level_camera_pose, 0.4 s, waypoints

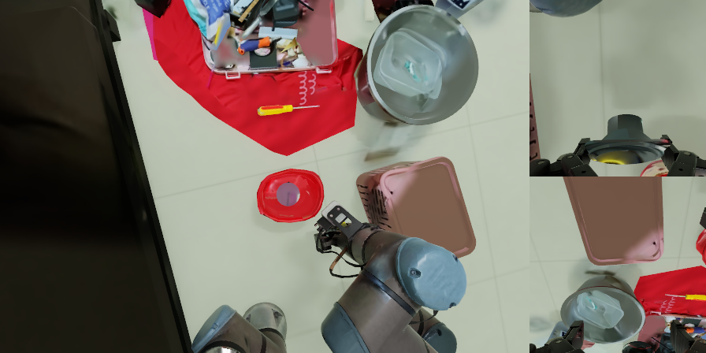R 457 241 -62, -6 87 49, -99 3 -17, 87. L 234 535 -169, 3 99 -12, -98 1 -19, 74. Camera 654, 8 100 -4, 100 -8 0
R614560235494587549401503483087 L558634208503599488402501481074

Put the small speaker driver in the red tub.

L535624226493590544401500483034
